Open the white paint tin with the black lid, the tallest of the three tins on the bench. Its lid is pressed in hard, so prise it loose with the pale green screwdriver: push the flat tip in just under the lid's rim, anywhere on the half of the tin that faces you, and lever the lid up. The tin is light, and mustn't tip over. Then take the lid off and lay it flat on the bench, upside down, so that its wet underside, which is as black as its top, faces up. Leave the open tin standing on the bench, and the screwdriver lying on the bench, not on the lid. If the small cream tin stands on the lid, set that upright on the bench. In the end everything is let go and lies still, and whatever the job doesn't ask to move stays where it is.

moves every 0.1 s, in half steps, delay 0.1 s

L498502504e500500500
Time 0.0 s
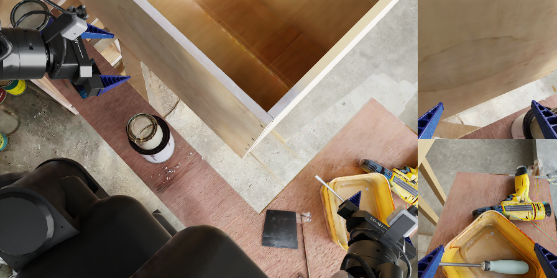C578 R598703252548560564580499440104e530696172 L455672329576558529539496408104e373629250

L493506513501494502500e500498500
L484512525502488503500e500496500
L474518535505484506500e500494500
L465522547506480508500e500492503
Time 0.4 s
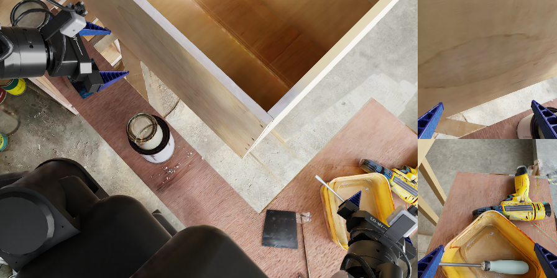C578 R598703252548560564580499440104e530696172 L452674333573558535544498410104e373629250

L458522557507478509500e499490506
L451522564510474510500e501488507
L444520568513472510500e501486504
L440518566515474509500e501486504
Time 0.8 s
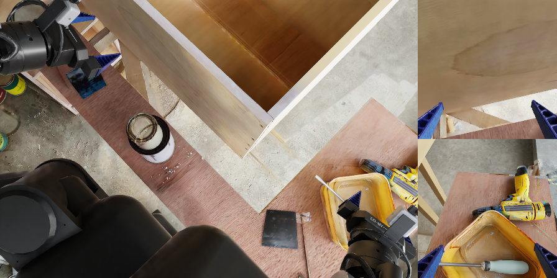C578 R598703252548560564580499440104e530696172 L443678345562560551559508419104e373627251

L439512568519476508500e501484504
L439506565522478508500e501484504
L446498557523482507500e502482506
L454492551525486506500e502482506
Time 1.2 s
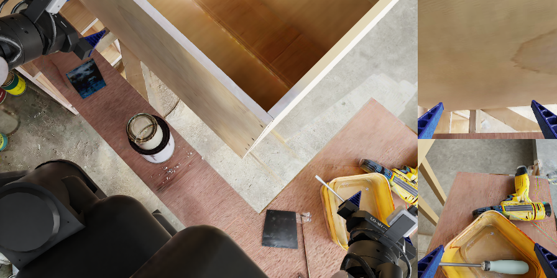C578 R598703252548560564580499440104e530696172 L431679360548554569570523433104e373624252

L463490541525492506500e502482506
L478488530525498503500e502482506
L492488516524506502500e502482506
L507492499521514501500e502480506
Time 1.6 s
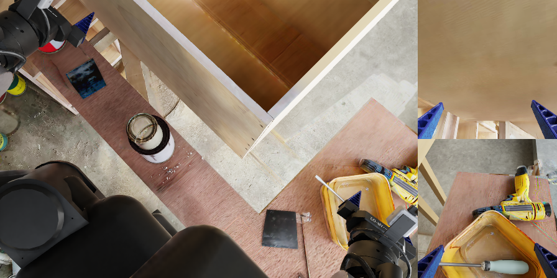C578 R598703252548560564580499440104e530696172 L425675368544540580572538442104e373620253

L516498485516518501500e502482506
L531506468512524499500e502482506
L540514451506530498500e503484508
L543526434499534496500e503484508
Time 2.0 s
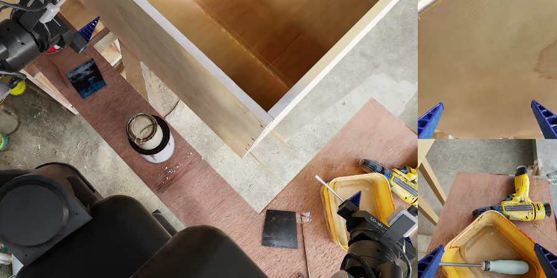C578 R598703252548560564580499440104e530696172 L431674363557530576562544436104e374617255

L544534420493538498500e503484508
L541542405489540499500e503484508
L535546395483540498500e503484508
L526550386477536500500e505486506
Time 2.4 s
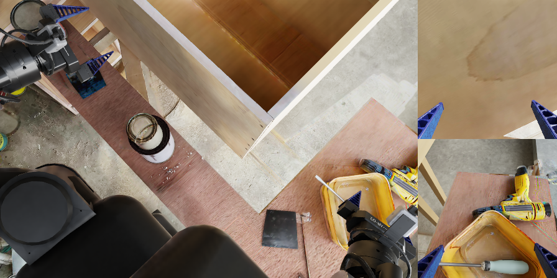C578 R598703252548560564580499440104e530696172 L441681345577532555542539418104e375614256

L519548381476536501500e504486505
L511546380473534501500e502488506
L502542385471530502500e502490506
L494536391470528503500e504490505
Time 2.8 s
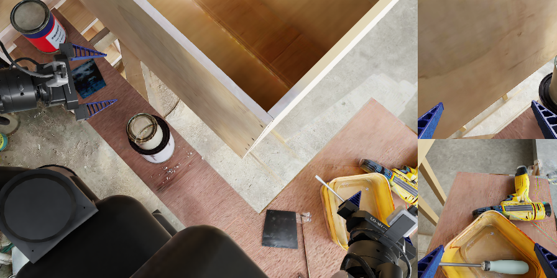C578 R598703252548560564580499440104e530696172 L445690321588539527519523405104e375611257

L490530402472524504500e504492505
L486524417478520504500e502492503
L486516430481516505500e502494503
L489510450485510504500e501494502
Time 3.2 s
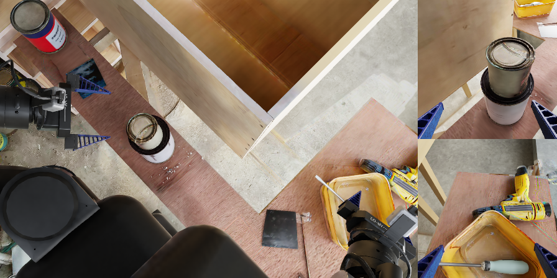C578 R598703252548560564580499440104e530696172 L444696301590544504502506400104e376610258

L492506471491506502500e501498502
L497504487e500500503
hold
hold
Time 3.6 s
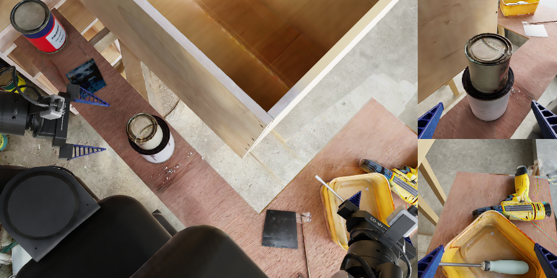C578 R598703252548560564580499440104e530696172 L442697296589545498498500400104e376609258

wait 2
L522514498
L542528495
L557524492
L557518492
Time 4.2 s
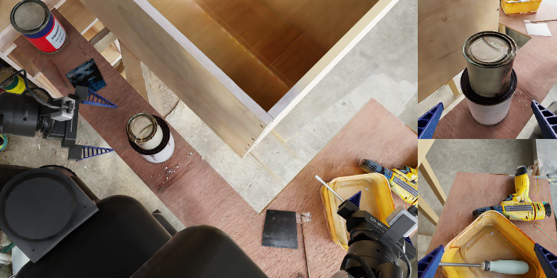C578 R598703252548560564580499440104e530696172 L447701296589546499498500400104e376611260

L555508493
L552500492
L549498495
L548496496
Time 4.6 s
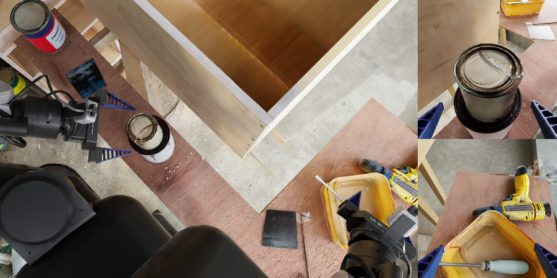C578 R598703252548560564580499440104e530696172 L458703295589546498498500400104e375614263

L538496496
L529496495
L516498498499500498460
L508498497499500498460
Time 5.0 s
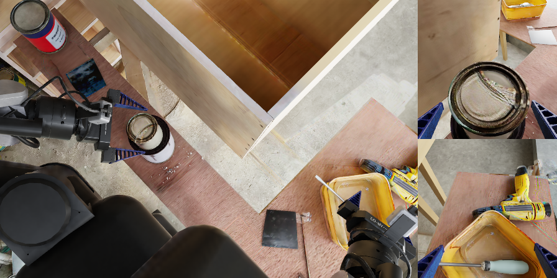C578 R598703252548560564580499440104e530696172 L464702295589546498498500400097e376615266

L503500498500500500470
L502500499500500500488
L502498499500500500488
L502498499500500500488
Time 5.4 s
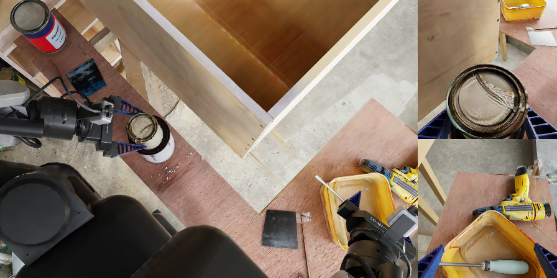C578 R598703252548560564580499440104e530696172 L465702295589546498498500400074e376614266

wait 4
L498480501
L497462502
L473468524
L449484545
L431498561
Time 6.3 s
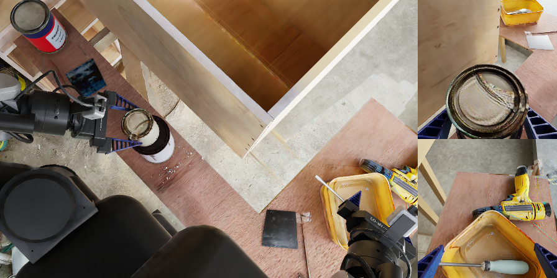C578 R598703252548560564580499440104e530696172 L461697297589545497497500400074e376611265

L430500559
L429502562
L429502562
L442526552
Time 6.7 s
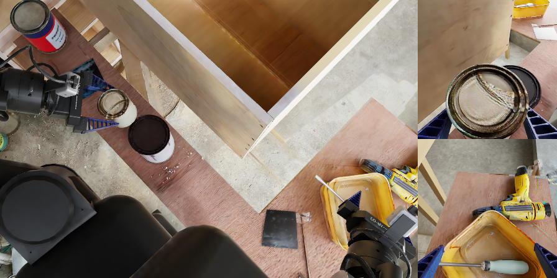C578 R598703252548560564580499440104e530696172 L447697309589545497497500400074e377613268

L453550544
L474572522
L490584510
L500588503
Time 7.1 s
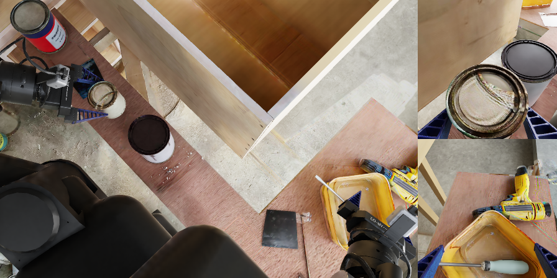C578 R598703252548560564580499440104e530696172 L439708315589546498498500400074e377622275

L500586503
L500588503
L500588503
L502572503
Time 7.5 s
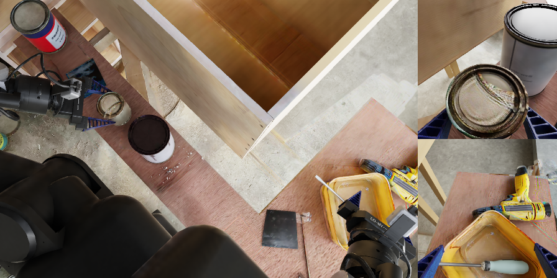C578 R598703252548560564580499440104e530696172 L439726315589546498498500400074e378638277

L502558503
L501536504
L500522503
L500508503500500500531
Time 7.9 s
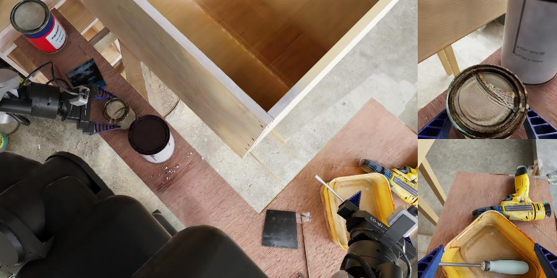C578 R598703252548560564580499440104e530696172 L439736316589546498498500400074e381648278

L500504500500500500531
L498502501500500500522
L497502500500500500505
hold
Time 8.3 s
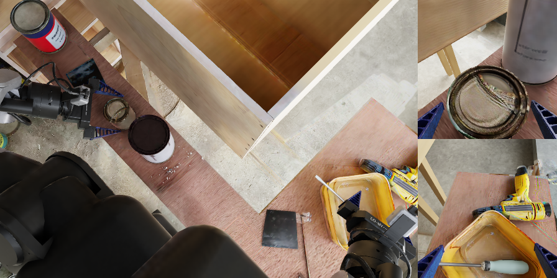C578 R598703252548560564580499440104e530696172 L440737316589545498498500400103e381649278

hold
hold
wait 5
L501474502501500494500
L501448502500500490500
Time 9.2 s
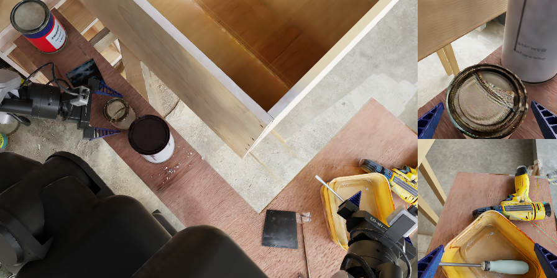C578 R598703252548560564580499440104e530696172 L439736316589545498498500400103e381649278

L501436502500500490500
L502436499500500490500
L503436490500500490500
L502438483500500490500
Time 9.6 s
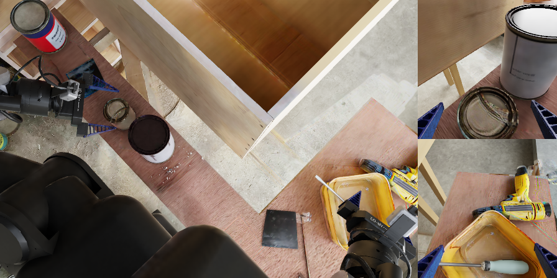C578 R598703252548560564580499440104e530696172 L439724315592538498498500400103e379643276

L503456465499502493500
L504474449
L506488439
L505494438
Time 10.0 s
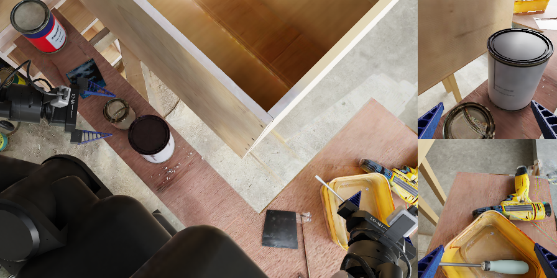C578 R598703252548560564580499440104e530696172 L440717308594535498498500400103e376636272

L505498438
L505498438
L505496464
L504496489
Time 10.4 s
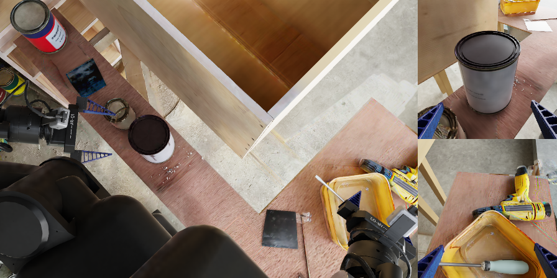C578 R598703252548560564580499440104e530696172 L440717296594535498498500400103e374633265

hold
hold
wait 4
R502510496483476498492
R507522492466454496492
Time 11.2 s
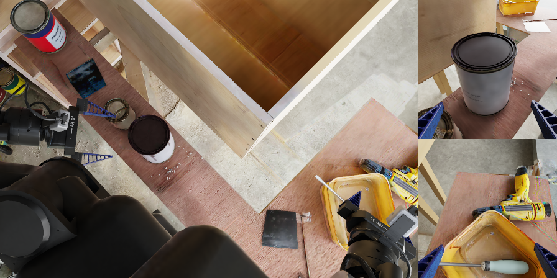C578 R598703252545562564583498444102e533695171 L441716295594534498498500400103e374632264

R517522487462448494487e626454463
R514524489461446495491e621444467
R515526486459446493487
R510524490461448495492
